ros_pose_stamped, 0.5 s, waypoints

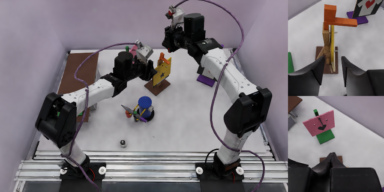R 491 -67 308, 74 57 -36, 61 -79 0, 0. L 418 -16 213, 64 -73 -25, -74 -67 8, 34. Camera -133 7 827, 54 2 -84, 1 -100 -3
right_pose: {position: {x: 0.4912, y: -0.0668, z: 0.3078}, orientation: {x: -0.780, y: -0.267, z: -0.536, w: 0.184}}
right_gripper: {position: 0.0000}
left_pose: {position: {x: 0.4179, y: -0.0157, z: 0.2135}, orientation: {x: 0.733, y: -0.296, z: 0.547, w: 0.276}}
left_gripper: {position: 0.0337}

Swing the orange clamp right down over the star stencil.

right_pose: {position: {x: 0.4951, y: -0.0385, z: 0.2798}, orientation: {x: -0.797, y: -0.299, z: -0.491, w: 0.185}}
left_pose: {position: {x: 0.4075, y: -0.0023, z: 0.2172}, orientation: {x: 0.737, y: -0.294, z: 0.541, w: 0.279}}
left_gripper: {position: 0.0338}
